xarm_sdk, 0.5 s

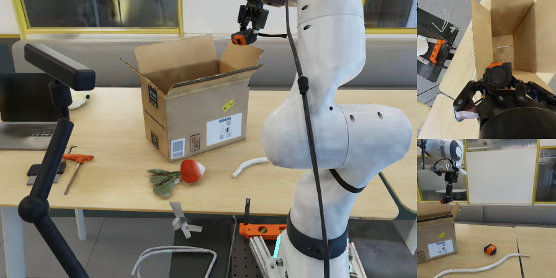R 658 126 402, -20 21 -96, 88 47 -8, 68. Camera -547 189 728, 86 5 -51, 5 -100 0
arm.set_servo_cartesian([657.5, 126.1, 402.3, -175.1, -15.9, 116.6])
arm.set_gripper_position(653)

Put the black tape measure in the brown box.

arm.set_servo_cartesian([647.1, 196.9, 366.6, -180.8, -15.2, 134.9])
arm.set_gripper_position(267)
